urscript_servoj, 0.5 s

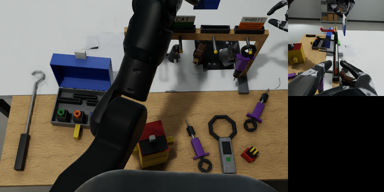R joints -66 -40 19 60 23 0 43, 630 -247 288, -3 96 -29, 100 4 4, 15, tips 8 109 156, 7 146 172, 0 109 113, -18 110 112, -34 114 112. L joints -92 -7 17 52 83 19 -51, 648 -72 331, 14 -65 -75, 98 0 18, 3, tips 15 102 165, 16 132 170, 13 100 115, 31 105 113, 47 106 109. Camera 103 25 872, 45 3 -89, 7 -100 0
servoj([-1.1504, -0.7033, 0.3367, 1.0470, 0.4035, 0.0070, 0.7426]) # right
rq_move(215) # right
set_thumb([0.008, 0.109, 0.156]) # right
set_index([0.007, 0.146, 0.172]) # right
set_middle([0.000, 0.109, 0.113]) # right
set_ring([-0.018, 0.110, 0.112]) # right
set_little([-0.034, 0.114, 0.112]) # right
servoj([-1.6058, -0.1274, 0.3038, 0.9128, 1.4466, 0.3278, -0.8880]) # left
rq_move(247) # left
set_thumb([0.015, 0.102, 0.165]) # left
set_index([0.016, 0.132, 0.170]) # left
set_middle([0.013, 0.100, 0.115]) # left
set_ring([0.031, 0.105, 0.113]) # left
set_little([0.047, 0.106, 0.109]) # left

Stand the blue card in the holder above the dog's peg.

rq_move(204) # right
set_thumb([0.008, 0.110, 0.156]) # right
servoj([-1.5966, -0.1863, 0.2877, 0.8850, 1.4776, 0.3773, -0.9268]) # left
rq_move(255) # left
